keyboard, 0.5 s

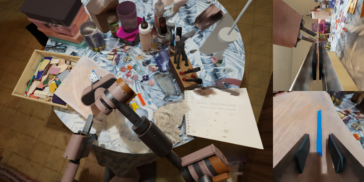R -234 576 250, -37 73 57, 84 0 54, 29. L -260 598 89, 28 1 96, -1 100 -1, 2. Camera 734, -10 94 32, 99 11 0

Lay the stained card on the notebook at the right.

R> d30 r19 s39 i10 q5 l7 z7 L> x2
